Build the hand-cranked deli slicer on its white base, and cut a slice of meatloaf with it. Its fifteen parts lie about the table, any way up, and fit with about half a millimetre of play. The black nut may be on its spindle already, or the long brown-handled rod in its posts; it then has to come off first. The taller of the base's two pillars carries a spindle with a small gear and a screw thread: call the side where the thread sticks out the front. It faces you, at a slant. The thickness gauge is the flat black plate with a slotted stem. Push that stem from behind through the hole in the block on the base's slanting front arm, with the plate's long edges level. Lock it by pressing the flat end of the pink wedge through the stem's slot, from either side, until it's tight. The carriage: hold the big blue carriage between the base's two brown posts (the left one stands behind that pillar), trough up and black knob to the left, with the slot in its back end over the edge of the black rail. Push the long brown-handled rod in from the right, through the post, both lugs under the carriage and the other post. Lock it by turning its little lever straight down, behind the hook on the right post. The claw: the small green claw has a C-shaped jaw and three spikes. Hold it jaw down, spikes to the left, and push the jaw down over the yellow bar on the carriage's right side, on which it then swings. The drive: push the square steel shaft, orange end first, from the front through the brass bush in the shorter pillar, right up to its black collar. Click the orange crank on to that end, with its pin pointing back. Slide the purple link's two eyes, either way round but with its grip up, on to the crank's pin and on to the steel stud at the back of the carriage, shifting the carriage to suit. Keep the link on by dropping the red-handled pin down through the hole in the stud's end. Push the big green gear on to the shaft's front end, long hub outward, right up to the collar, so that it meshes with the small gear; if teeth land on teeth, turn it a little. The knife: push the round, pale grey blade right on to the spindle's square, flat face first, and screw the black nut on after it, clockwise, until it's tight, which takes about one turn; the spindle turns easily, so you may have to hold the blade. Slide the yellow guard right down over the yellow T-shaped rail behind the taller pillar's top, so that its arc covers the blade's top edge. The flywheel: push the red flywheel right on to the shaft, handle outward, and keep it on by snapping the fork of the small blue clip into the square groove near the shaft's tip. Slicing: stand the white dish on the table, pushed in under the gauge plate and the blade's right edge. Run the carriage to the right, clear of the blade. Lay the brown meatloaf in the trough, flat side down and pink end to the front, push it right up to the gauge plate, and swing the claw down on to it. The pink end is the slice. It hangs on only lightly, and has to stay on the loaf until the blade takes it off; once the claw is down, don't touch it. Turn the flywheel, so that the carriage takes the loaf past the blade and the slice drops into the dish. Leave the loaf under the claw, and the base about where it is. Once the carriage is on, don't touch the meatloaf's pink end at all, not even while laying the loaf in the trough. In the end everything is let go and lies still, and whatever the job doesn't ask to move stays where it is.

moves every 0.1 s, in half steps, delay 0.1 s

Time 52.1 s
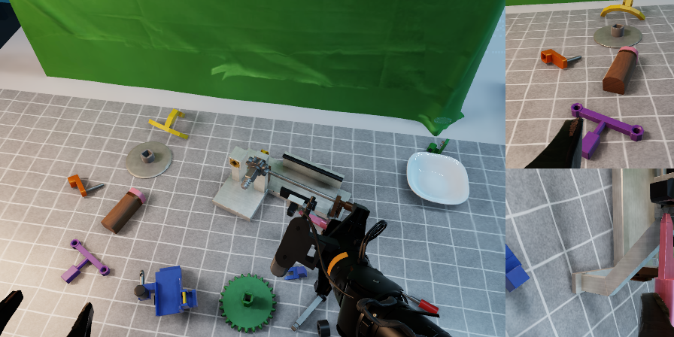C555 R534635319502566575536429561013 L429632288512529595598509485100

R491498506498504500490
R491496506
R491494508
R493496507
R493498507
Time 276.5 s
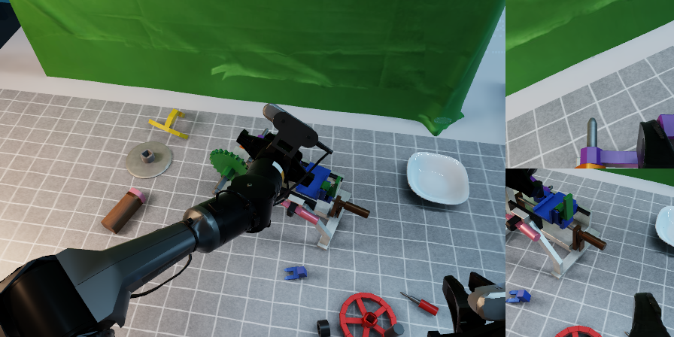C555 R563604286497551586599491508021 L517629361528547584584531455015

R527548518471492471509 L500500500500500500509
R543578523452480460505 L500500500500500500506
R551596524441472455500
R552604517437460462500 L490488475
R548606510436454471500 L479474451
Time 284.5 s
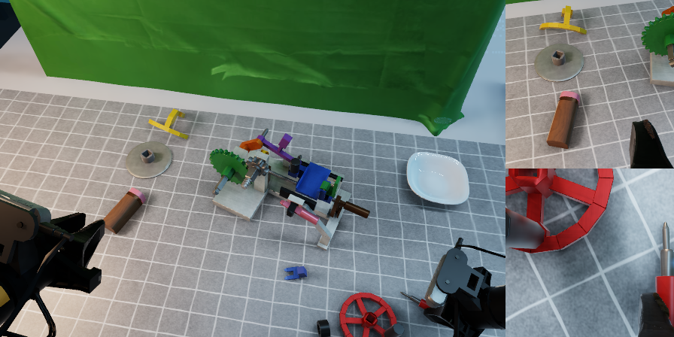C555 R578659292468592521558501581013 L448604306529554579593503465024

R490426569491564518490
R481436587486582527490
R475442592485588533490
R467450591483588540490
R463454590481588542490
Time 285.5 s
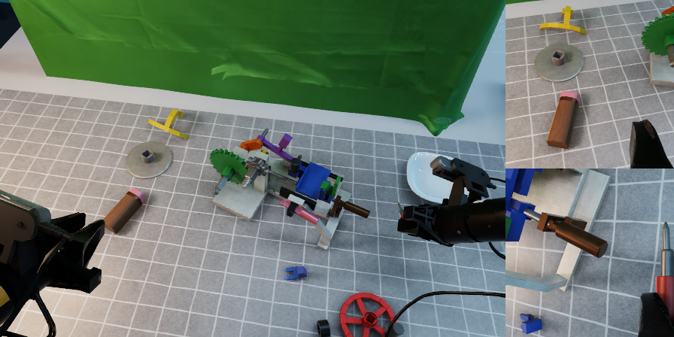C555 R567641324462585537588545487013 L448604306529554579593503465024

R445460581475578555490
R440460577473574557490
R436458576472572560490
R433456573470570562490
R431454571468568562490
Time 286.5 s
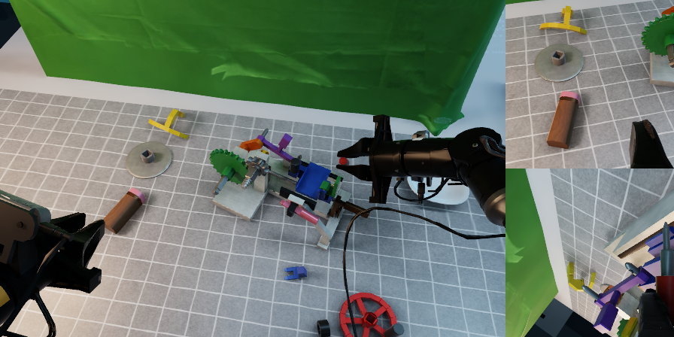C555 R540629351441566546488549414013 L448604306529554579593503465024

R425464548459548568490
R436468540464540561490
R445470534467534555490
R460482527477524541490
R469490522483518529490
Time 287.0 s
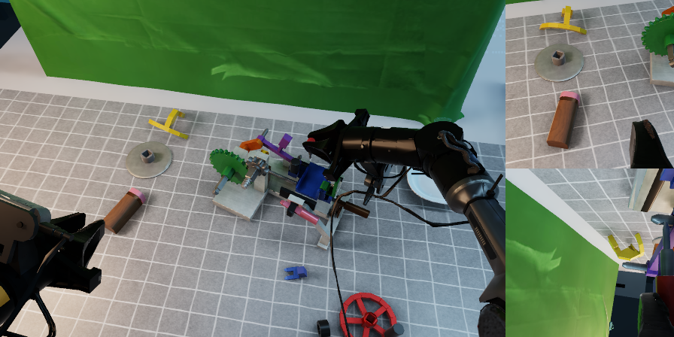C555 R525626359430553549447508415013 L448604306529554579593503465024

R482492515491512518490
R492490510497506509490
R497484507501504506490
R497484505
R499484504
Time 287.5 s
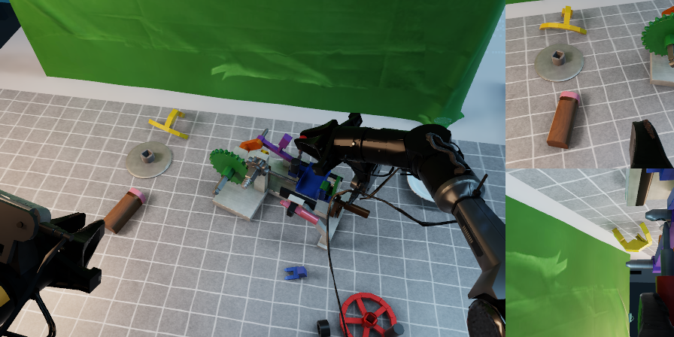C555 R523627360429550549443501418013 L448604306529554579593503465024

R499486504
R499488504
R499488504
R499486504
R499488504
R499488504
R499488504
R499488504
R499486504
R498488502
R500490502
R500492502
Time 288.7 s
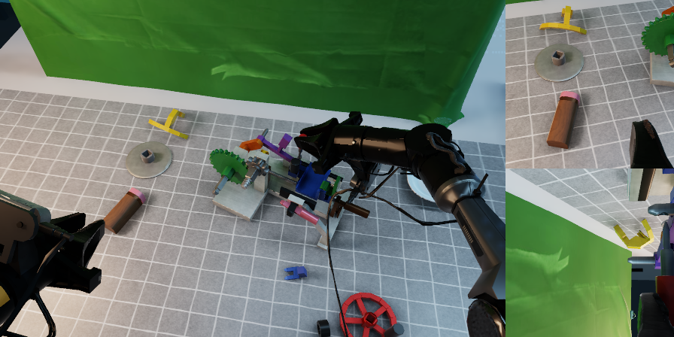C555 R523626361429550550443501418014 L448604306529554579593503465024

R500492502
R498492502
R498492502
R500492502
R500492502
R500492500
R498492500
R498492500
R500496502
R501502504
R501506504
R501506504
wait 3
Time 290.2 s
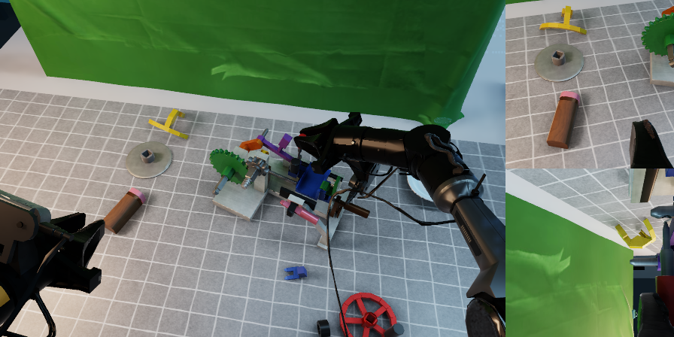C555 R523627361429549550442501418014 L448604306529554579593503465024

hold
R500504500
R500510500
R502514500
R500520498
R500524498
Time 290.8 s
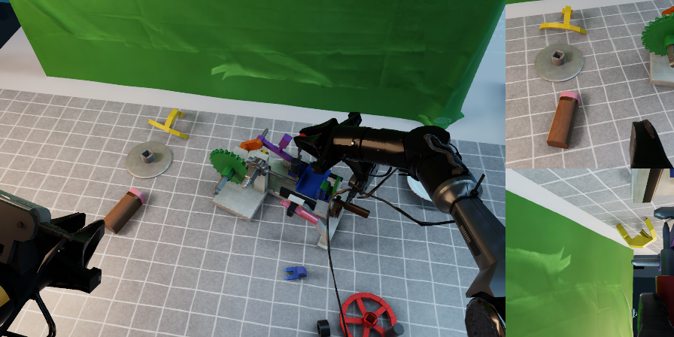C555 R523628361429548551443502418014 L448604306529554579593503465024

R500524498
R502528498
R502532498
R502528498
R502522498
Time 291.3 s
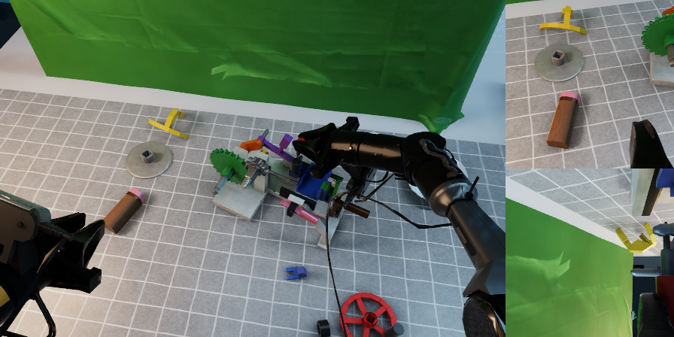C555 R523631361429548551443502418014 L448604306529554579593503465024

R502514498
R502508498
R501508496
R501506496
R502506498
R502506498
R502506498
R502506498
R502506498
R502506498
R502506498
R502506498
R502504498
R500504498
R500504498
R502504498
R502504498
R502504498
hold
R500504498
R502504498
hold
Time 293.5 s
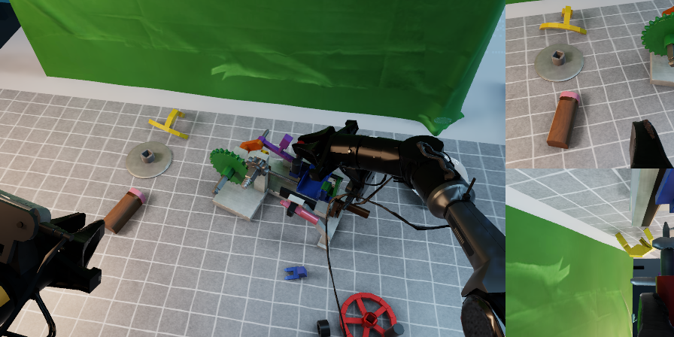C555 R523632361429548551442501418014 L448604306529554579593503465024

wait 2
R500496500
R498488500
R498482500
R498474500
R500468500
R500464502
R504462499
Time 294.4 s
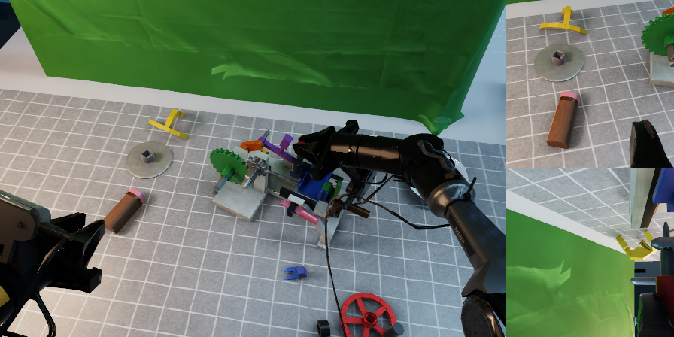C555 R523632361430550550442500419014 L448604306529554579593503465024

R506464497502500500490
R506466497
R504470499
R502474500
R502474500
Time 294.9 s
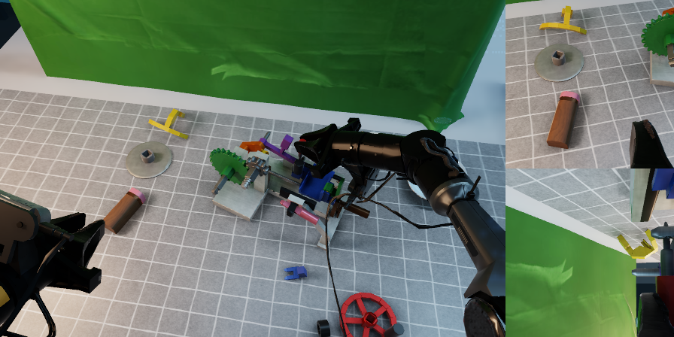C555 R524631361431551551441500419014 L448604306529554579593503465024

R502474500
R502474500
R502474500
R502476502
R500484502
R498490500
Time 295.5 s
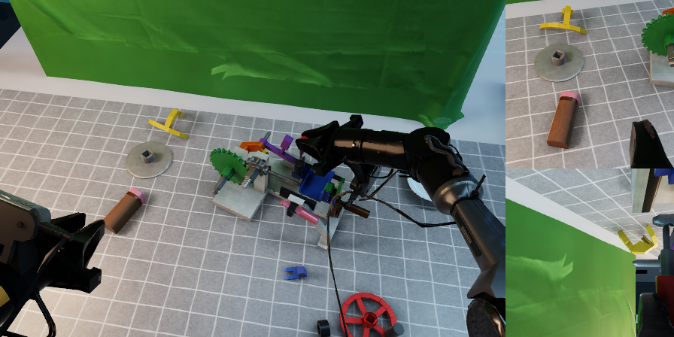C555 R525628361430550551441501419014 L448604306529554579593503465024

R498492498
R498492500
R496492499
R496494499
R496494501
R496492501
R496492501
R496494499
R496494499
R496494499
R496494499
R496494499
R496494499
R496494499
R498496500
R498496500
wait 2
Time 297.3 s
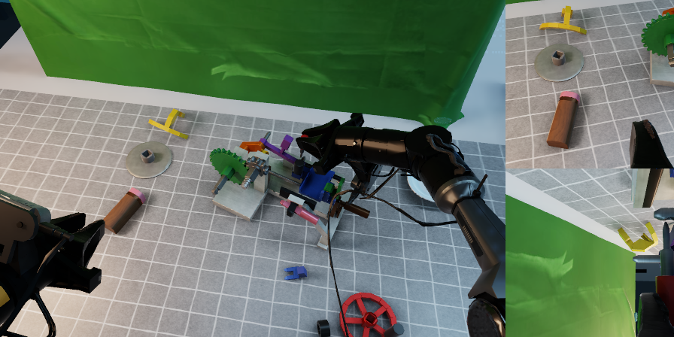C555 R524627361430550551442501419014 L448604306529554579593503465024

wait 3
R500498498
R505498495
R507496495
R505500495
R506506497
R504510497
R504510497
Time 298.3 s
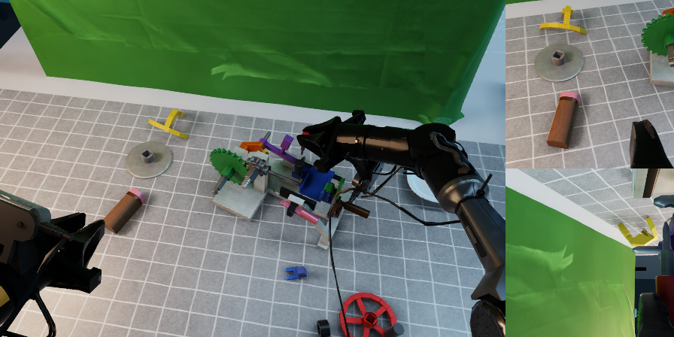C555 R525625361430549551442502419014 L448604306529554579593503465024

R504510497
R504510497
R504510497
R504510497
R504510497
R504506497
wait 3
